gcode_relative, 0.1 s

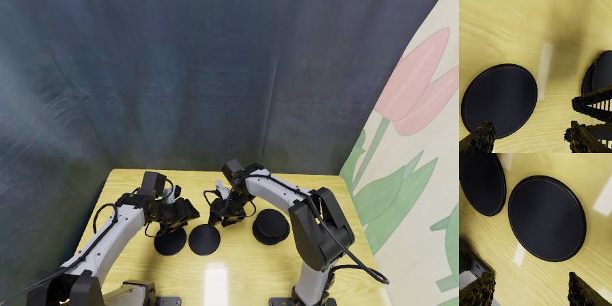R 231 29 92, -23 51 -83, 27 -78 -56, 55. L 239 116 112, 26 -56 -79, 20 -77 61, 55. Camera -116 -5 816, 68 -1 -74, 0 -100 1

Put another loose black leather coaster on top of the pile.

T1 G91 G1 X0.9 Y23.3 Z-7.2 A0.2 B-0.4 C3.1 S52.3
T2 G91 G1 X-5.8 Y20.2 Z-7.7 A0.3 B0.0 C3.2 S52.4
